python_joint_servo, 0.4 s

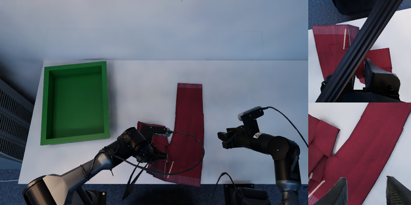R joints -9 54 -46 33 65 -37, 211 -208 229, 38 45 -81, 41 -87 -29, 34. L joints -53 82 -61 -10 66 -38, 139 53 174, -6 -19 -98, 20 96 -20, 11. Camera 7 42 1063, 36 -1 -93, -2 -100 0
right.servo_j([-0.155, 0.935, -0.796, 0.584, 1.143, -0.642])
right.gripper.move(0.034)
left.servo_j([-0.929, 1.424, -1.069, -0.169, 1.145, -0.661])
left.gripper.move(0.011)

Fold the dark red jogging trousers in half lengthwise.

left.servo_j([-1.141, 1.648, -1.336, -0.162, 1.150, -0.887])
left.gripper.move(0.000)
